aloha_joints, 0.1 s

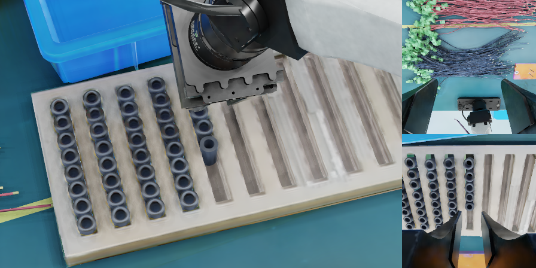R joints 26 102 78 -40 10 29, 364 -138 95, 44 2 -90, -8 -99 -6, 26. L joints 12 85 111 -87 6 10, 276 344 317, 50 -1 -87, -1 -100 0, 87. Camera -57 18 821, 46 -16 -87, -32 -95 1
[0.202, 1.479, 1.934, -1.512, 0.109, 0.180, 1.00, 0.452, 1.789, 1.353, -0.706, 0.176, 0.507, 0.30]

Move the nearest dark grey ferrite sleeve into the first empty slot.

[0.202, 1.479, 1.934, -1.512, 0.109, 0.180, 1.00, 0.453, 1.793, 1.352, -0.708, 0.178, 0.506, 0.29]
